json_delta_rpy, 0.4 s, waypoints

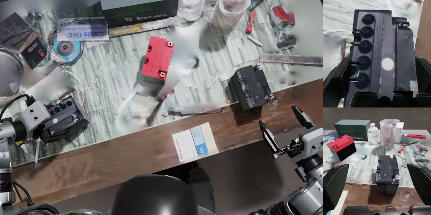R 244 -263 192, 86 44 -25, 44 -90 -7, 82. L 227 282 85, 35 -60 -72, -83 -56 7, 68. Camera 141 8 861, 17 0 -99, 4 -100 0

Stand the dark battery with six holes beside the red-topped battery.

{"right": {"position": {"x": 0.0, "y": 0.1, "z": 0.2}}, "left": {"position": {"x": 9.6, "y": -2.7, "z": 15.2}, "rotation": {"roll": -0.6, "pitch": -3.6, "yaw": -1.3}, "grip": 0.34}}
